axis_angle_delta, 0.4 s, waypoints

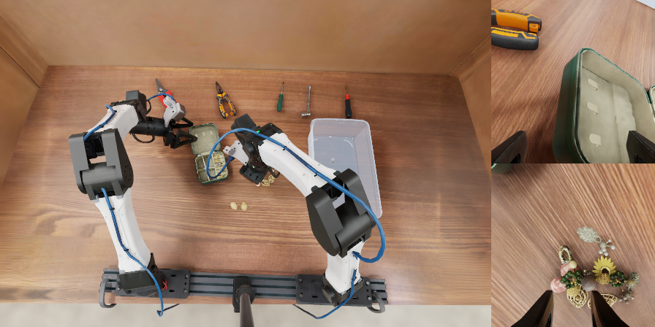R 320 -28 55, 3 3 -100, 85 -53 1, 26. L 462 190 49, 17 -85 -49, -91 -33 27, 68. Camera 31 -4 857, 37 1 -93, 3 -100 0

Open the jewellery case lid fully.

right position: 0.0 0.0 0.0; gripper: 2.6
left position: 0.2 0.2 -0.1; rotation: -0.61 0.41 0.68 0.9; gripper: 6.9
